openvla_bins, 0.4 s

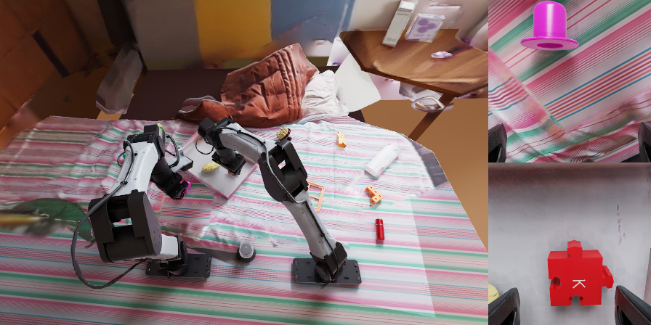R -48 18 953, 11 43 89, 80 49 -34, 64. L -243 87 824, 2 54 84, 80 49 -34, 90. Camera 842, -2 -56 -83

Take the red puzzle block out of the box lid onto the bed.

129 126 125 129 128 128 164 128 128 128 128 128 128 237
